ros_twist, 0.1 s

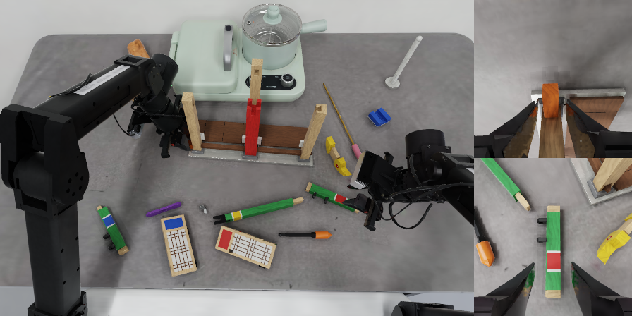R 271 -245 53, 21 46 -86, 90 -43 0, 39. L 417 129 33, -3 -30 -95, 100 -9 0, 27. Camera -2 -1 702, 49 1 -87, 1 -100 0

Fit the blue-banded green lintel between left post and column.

right_twist: {linear: {x: 0.000, y: 0.000, z: 0.000}, angular: {x: 0.00, y: 0.00, z: 0.00}}
right_gripper: {position: 0.040}
left_twist: {linear: {x: 0.004, y: 0.036, z: 0.114}, angular: {x: 0.00, y: 0.00, z: 0.00}}
left_gripper: {position: 0.029}
